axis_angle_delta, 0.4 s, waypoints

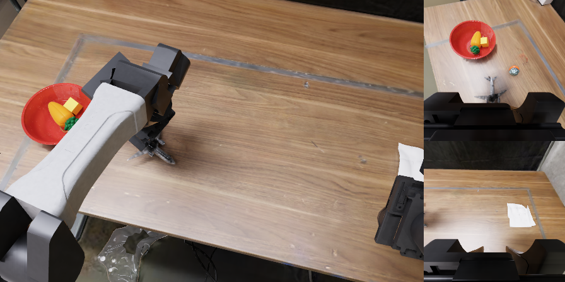R 356 -245 208, 71 0 -70, 0 -100 0, 52. L 474 208 99, 28 45 -85, 91 -41 8, 48. Camera 155 3 751, 45 10 -89, 22 -98 0

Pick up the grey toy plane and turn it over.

right position: 0.0 0.0 0.0; gripper: 5.3
left position: 1.3 2.5 -5.1; rotation: -0.02 -0.06 1.00 5.0; gripper: 4.8
